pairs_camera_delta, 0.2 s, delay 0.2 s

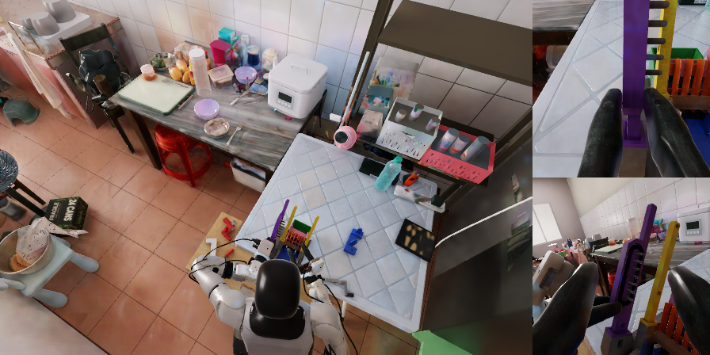R 112 265 1035, -41 -85 32, 85 -22 47, 53. L 22 256 1134, 42 -53 73, 89 40 -23, 16. Camera 1199, 2 -57 -82

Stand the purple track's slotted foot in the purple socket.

R: position x=+0 y=+0 z=+0 rotation rx=+0.0 ry=+0.1 rz=+0.0 grip=+1 | L: position x=-4 y=+13 z=+9 rotation rx=-1.6 ry=-1.1 rz=+0.8 grip=-16
